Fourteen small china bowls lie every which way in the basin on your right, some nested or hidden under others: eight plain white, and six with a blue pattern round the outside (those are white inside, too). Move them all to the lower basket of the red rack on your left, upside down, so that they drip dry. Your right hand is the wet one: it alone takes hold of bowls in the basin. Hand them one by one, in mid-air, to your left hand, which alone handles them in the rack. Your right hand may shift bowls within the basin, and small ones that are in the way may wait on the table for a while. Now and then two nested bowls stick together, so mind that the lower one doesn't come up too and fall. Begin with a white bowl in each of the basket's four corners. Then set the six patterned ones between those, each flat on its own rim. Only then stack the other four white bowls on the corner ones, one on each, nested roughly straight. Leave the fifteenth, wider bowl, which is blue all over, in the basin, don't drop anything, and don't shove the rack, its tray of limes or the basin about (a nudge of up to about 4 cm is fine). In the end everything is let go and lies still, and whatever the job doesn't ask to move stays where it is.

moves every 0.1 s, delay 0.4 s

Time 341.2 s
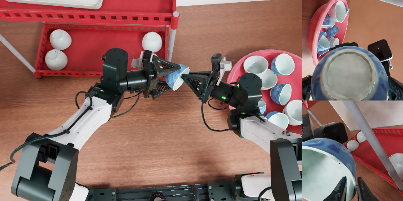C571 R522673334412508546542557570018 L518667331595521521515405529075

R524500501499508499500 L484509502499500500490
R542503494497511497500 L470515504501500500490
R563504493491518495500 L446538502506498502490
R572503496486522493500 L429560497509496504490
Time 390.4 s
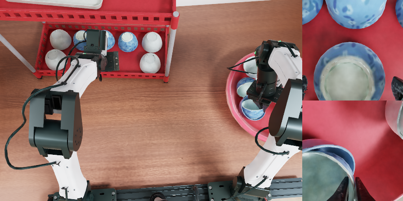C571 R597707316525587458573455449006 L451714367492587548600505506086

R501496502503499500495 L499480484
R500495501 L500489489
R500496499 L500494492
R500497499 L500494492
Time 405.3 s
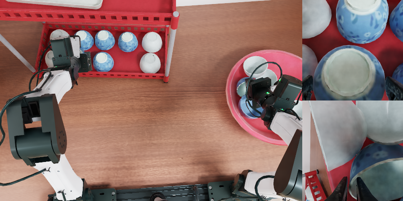C571 R585705343485563577527577442007 L428710370490576565599506508078

R495485499501500500496 L500484497501500500500
R489470499502500499496 L501468493502500500500
R488466500502500499496 L502461489504500500500
R491465506504500499496 L502455489507500501500
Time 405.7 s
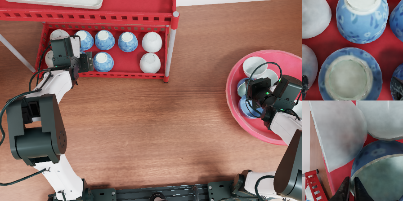C571 R585705343485563577527577442005 L428710370490576565599506508084

R497470509504501500496 L502465485506499501500
R499474509504501500496 L502481485
R500476509505501499496 L502492485
R500478509505501499496 L501494486500500500500
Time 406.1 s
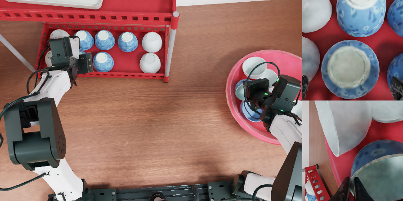C571 R581702341484565574528575440005 L428706367490577563600506508084

R500479509505501499496 L501493487
R501480509505501499496 L501491489
R501480509505500499496 L502491489
R501483508504500499496 L502491489502500501500
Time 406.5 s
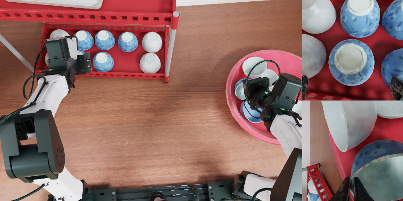C571 R581700340484565574527575439005 L429702363490576564599506508084

R500489505 L502490491
R500495502 L501489495
R500497502 L500489498
R501497501 L500489499
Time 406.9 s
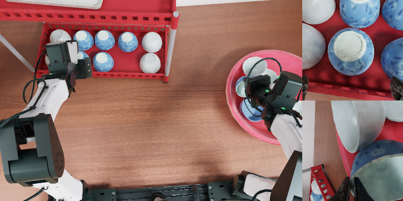C571 R581697342485564576527576441005 L429703359490577563599506508084

R501498501 L500489499503500501500
L500489499
L500490500
L500494500
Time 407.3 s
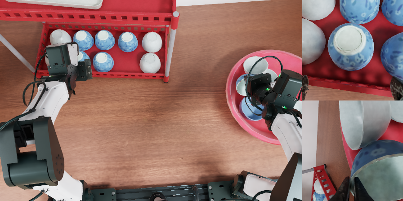C571 R581695342485563576527577442005 L429703358490577563599506508084

hold
hold
hold
hold
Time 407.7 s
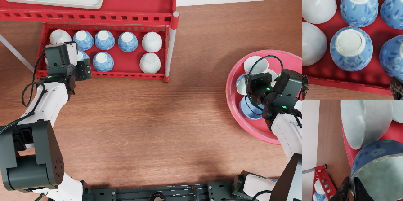C571 R581695343485563576527577442005 L429700357490576564599506508084

hold
R484463487509487505496 L541486484500499479500
R469427473518474510496 L581472468500497457500
R439429467526462513496 L602461460497495445513
R414451468530455514496 L602459461493493442513
R399492462522452517496 L591469462485492446507
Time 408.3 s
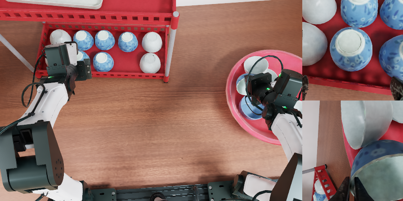C571 R581695343485563576527577442005 L429700357490576564599506508084

R396520455511453519496 L583477462478493450500
R405526456505455518496 L580470466475494454500
R413527458501457516496 L578459471475495456500
R427530463496462512496 L578452474474496459500
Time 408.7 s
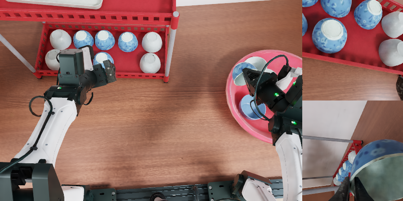C571 R565670336456533583536592482005 L460687345525573564591460511096

R439528467493467509496 L576451473472496462500
R453516477496475506496 L563466475471497470500
R462505486500481505496 L551479480471497477500
R478502493499489503496 L531490493480497486500
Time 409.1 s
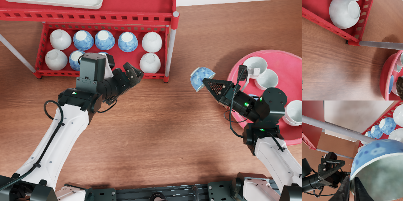C571 R534669327418508557524595522005 L486680332554570548566430528096

R489505497496494502496 L518499503488498492500
R496510497494497500496 L511512510493498498500
R497511497493498500496 L512520515497497501500
R498511497494498500496 L516526514497498502500
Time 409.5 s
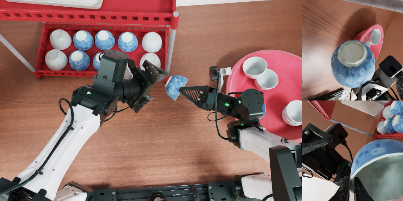C571 R518669322406499533511594533005 L505670324572561533544423547096

R498511496494498500496 L517531512496498503500
R498510497495498500496 L513530508494498503500
R499506497497499500496 L509527506494498503500
R499505497 L502519502496499503500
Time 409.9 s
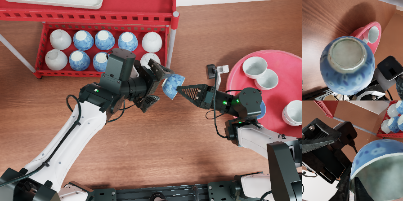C571 R517668322405498531509594534004 L510671325574560531540424551096

R500503498 L499514499498500503500
R500503498 L498512499498500503500
R501504498 L499510500
R501503498 L499508501499501502460
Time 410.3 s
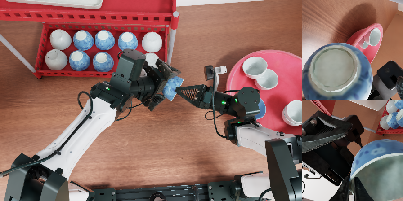C571 R516670322405499530508595530004 L514675327573561531541424551096

R501503499 L500508501499501502460
R500503498 L502504502500501500460
R500503498 L502502502501501500460
R500503498 L502502502500501500460
